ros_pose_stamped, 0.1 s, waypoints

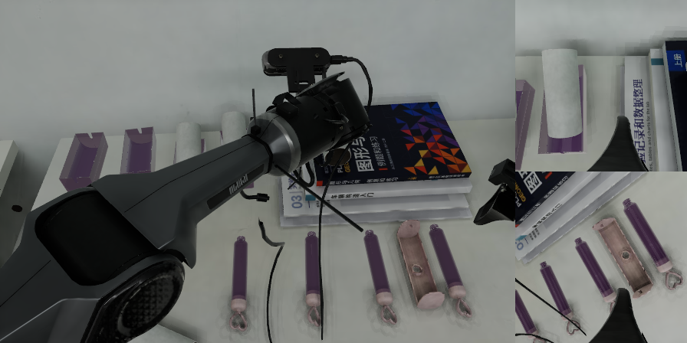R 282 -233 160, 35 21 -91, -47 -80 -36, 58. L 496 -13 128, 69 10 -72, 6 -100 -8, 49. Camera 12 29 565, 67 3 -74, -1 -100 -4
right_pose: {position: {x: 0.2817, y: -0.2331, z: 0.1603}, orientation: {x: -0.939, y: 0.275, z: -0.141, w: 0.152}}
right_gripper: {position: 0.0577}
left_pose: {position: {x: 0.4960, y: -0.0125, z: 0.1283}, orientation: {x: -0.926, y: -0.015, z: -0.374, w: 0.048}}
left_gripper: {position: 0.0494}

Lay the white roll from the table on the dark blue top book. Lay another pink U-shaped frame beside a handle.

right_pose: {position: {x: 0.3013, y: -0.1948, z: 0.1572}, orientation: {x: -0.963, y: 0.172, z: -0.149, w: 0.145}}
right_gripper: {position: 0.0592}
left_pose: {position: {x: 0.5030, y: 0.0333, z: 0.1210}, orientation: {x: -0.938, y: -0.015, z: -0.340, w: 0.066}}
left_gripper: {position: 0.0499}
